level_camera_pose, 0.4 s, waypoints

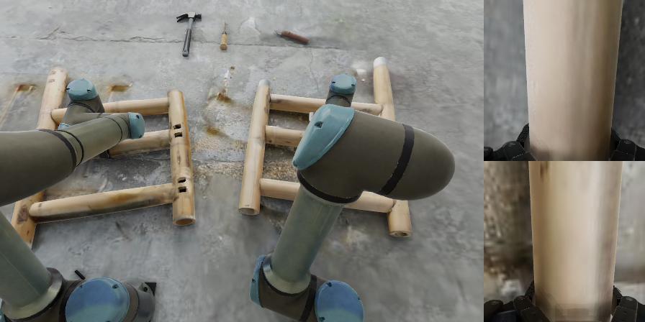R 356 891 593, 14 99 -3, 14 1 99, 74. L -498 890 558, -14 99 -3, 17 -1 -99, 77. Camera 913, 1 87 50, 100 -2 0
R589723398514599497514501599074 L376722390486599497517499401077

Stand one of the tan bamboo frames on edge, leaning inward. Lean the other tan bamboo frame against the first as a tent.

R587708399511599498513501599034 L377708390489599497517499401036
